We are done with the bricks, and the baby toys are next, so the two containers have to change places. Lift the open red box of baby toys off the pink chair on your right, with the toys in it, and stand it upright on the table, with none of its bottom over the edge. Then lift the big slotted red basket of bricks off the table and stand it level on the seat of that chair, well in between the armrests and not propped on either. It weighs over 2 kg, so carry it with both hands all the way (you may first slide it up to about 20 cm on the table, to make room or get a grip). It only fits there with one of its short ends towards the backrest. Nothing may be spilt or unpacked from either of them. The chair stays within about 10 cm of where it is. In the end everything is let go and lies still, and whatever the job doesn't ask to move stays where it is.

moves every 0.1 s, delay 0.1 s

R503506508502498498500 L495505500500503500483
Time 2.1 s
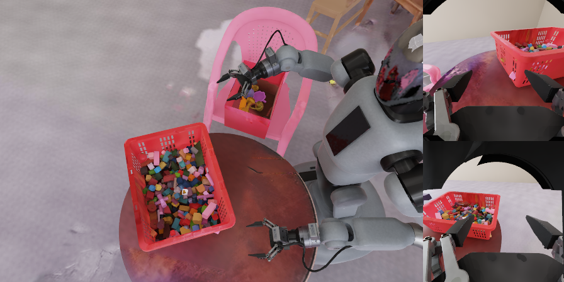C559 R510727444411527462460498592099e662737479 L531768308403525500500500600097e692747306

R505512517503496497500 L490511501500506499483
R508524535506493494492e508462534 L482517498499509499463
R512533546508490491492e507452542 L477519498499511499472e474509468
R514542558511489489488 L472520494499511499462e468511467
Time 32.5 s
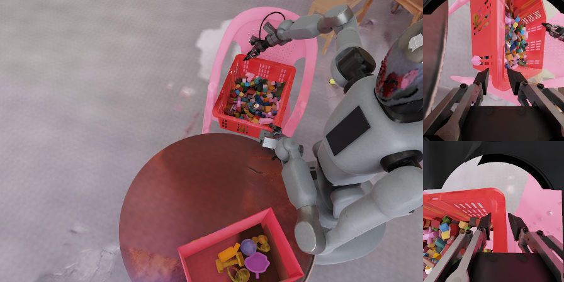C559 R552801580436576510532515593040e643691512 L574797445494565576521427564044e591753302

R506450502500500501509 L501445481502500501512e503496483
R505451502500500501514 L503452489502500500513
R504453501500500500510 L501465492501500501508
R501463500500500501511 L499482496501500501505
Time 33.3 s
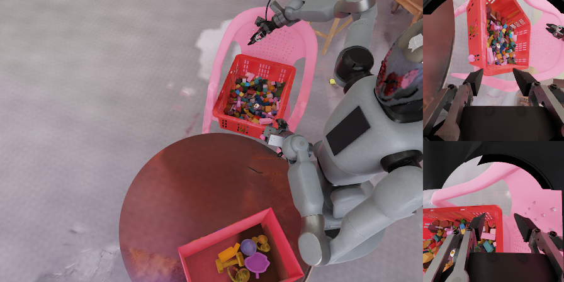C559 R554778580435575510532516593059e652678510 L575781441494564577522425563060e591751296

R502500501 L498499499
R502500501
hold
hold
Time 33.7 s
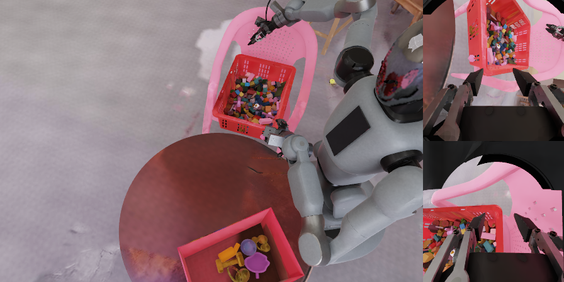C559 R555778580435576510533515593059e653678510 L575780440494564577522426563060e591751296

hold
hold
hold
hold
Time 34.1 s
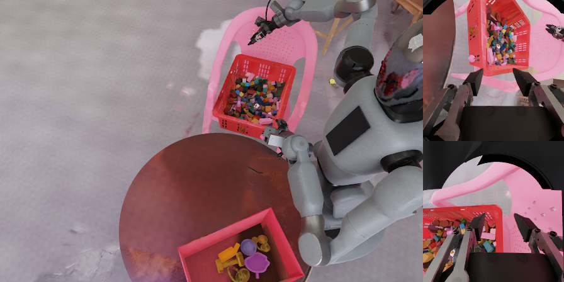C559 R555778580435576510533515593059e653678510 L575780440494563577522425563060e591750296

hold
hold
hold
hold
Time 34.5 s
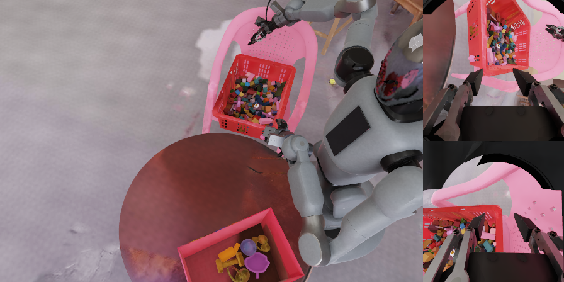C559 R555778580435576510533515593059e653678510 L575780440494563577522425563060e591750296

hold
hold
hold
hold
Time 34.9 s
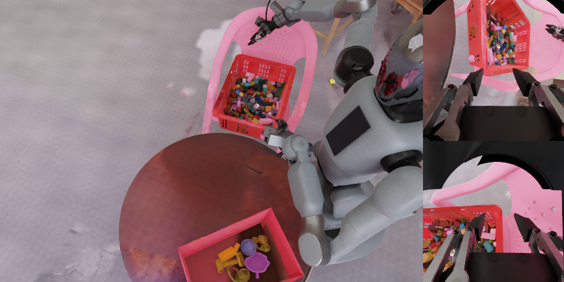C559 R555778580435576510533515593059e653678510 L575780440494563577521425563060e591750296

done
